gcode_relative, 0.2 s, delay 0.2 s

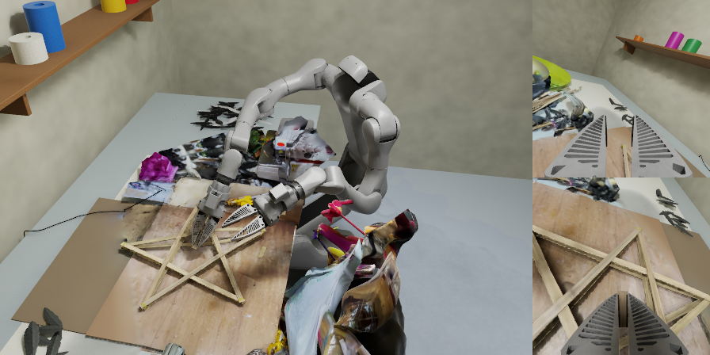R 689 186 74, 54 34 -77, 78 -53 32, 12. L 617 411 291, 95 26 -17, 31 -85 41, 43. Camera 887 1488 1247, -28 -78 -56, -94 34 0

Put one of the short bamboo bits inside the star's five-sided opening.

T1 G91 G1 X4.4 Y1.6 Z-8.3 A0.0 B0.0 C0.0 S10.1
T2 G91 G1 X0.0 Y0.0 Z0.0 A0.0 B0.0 C0.0 S44.3
